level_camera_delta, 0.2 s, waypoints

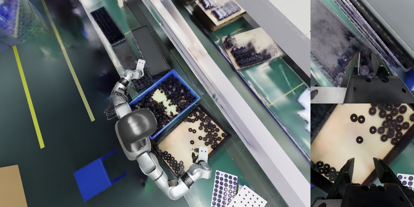R 259 894 -83, 7 92 39, 98 1 -18, 45. L -98 933 517, 18 79 59, 96 -1 -28, 27. Camera 984, 0 96 27, 100 0 0

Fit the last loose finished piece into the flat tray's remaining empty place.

R500500500500500500501 L499498501501500500485
